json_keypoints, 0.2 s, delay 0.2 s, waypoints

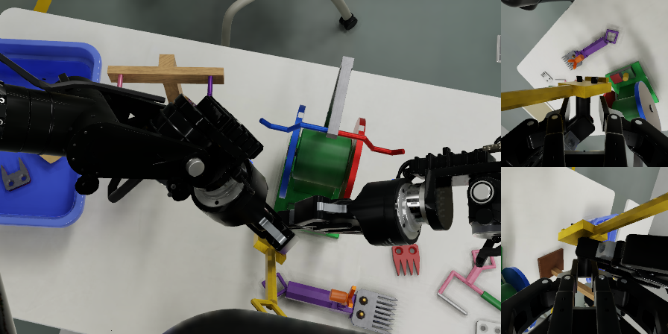R 292 34 298, -9 79 -60, -20 58 79, 18. L 275 47 290, -1 -44 -90, 55 75 -37, 38. Camera 78 32 1034, 35 9 -93, 25 -97 0
{"right": {"points": [303.5, -60.5, 370.6, 296.0, 23.5, 283.3, 288.3, 45.3, 313.1]}, "left": {"points": [276.2, 99.1, 397.5, 290.9, 68.6, 278.8, 258.6, 25.0, 300.3]}}

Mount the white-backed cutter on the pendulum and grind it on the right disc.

{"right": {"points": [305.9, -80.2, 360.7, 297.2, 9.3, 280.6, 293.0, 20.9, 296.5]}, "left": {"points": [277.1, 115.3, 427.3, 292.6, 84.8, 308.6, 259.6, 40.6, 330.5]}}
